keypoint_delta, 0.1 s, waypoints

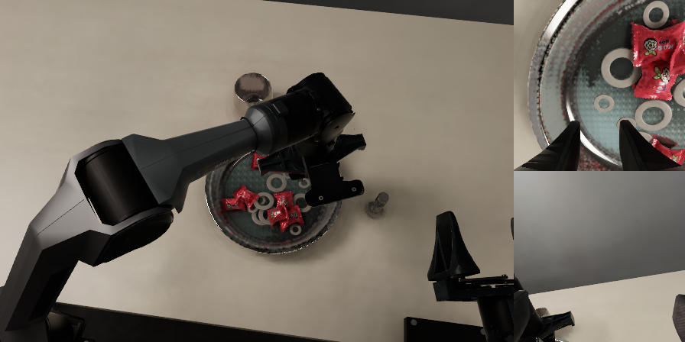R 261 492 160, -7 -4 100, 95 31 8, 100. L 86 680 315, 4 100 8, -97 6 -24, 27. Camera 741, 0 91 42, 100 0 0

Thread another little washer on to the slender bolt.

R500500500500499500500499500 L499520501505500502496500499
